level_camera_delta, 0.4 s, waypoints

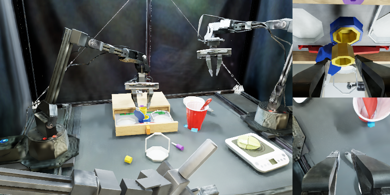R 315 299 997, -1 85 -53, -96 13 23, 15. L -11 432 912, 5 90 -43, 98 4 19, 34. Camera 525, 0 39 92, 100 -1 0

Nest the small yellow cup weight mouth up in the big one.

R500500500500500500501 L507505505502500496488
